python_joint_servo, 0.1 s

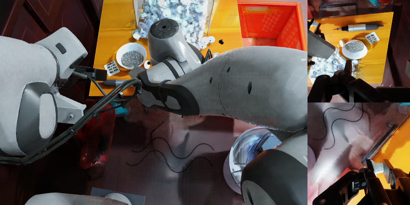R joints -5 12 38 -132 -10 141 83, 442 81 23, 1 2 -100, 69 72 2, 24. L joints 4 -63 8 -162 4 127 5, 346 273 276, 46 1 -89, -2 100 1, 88. Camera 73 -1 810, 37 14 -92, 16 -98 -9
right.servo_j([-0.095, 0.203, 0.667, -2.298, -0.173, 2.466, 1.441])
right.gripper.move(0.024)
left.servo_j([0.069, -1.095, 0.139, -2.822, 0.075, 2.212, 0.096])
left.gripper.move(0.088)

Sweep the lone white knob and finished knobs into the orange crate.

right.servo_j([-0.191, 0.035, 0.713, -2.466, 0.236, 2.721, 1.132])
right.gripper.move(0.000)
left.gripper.move(0.089)
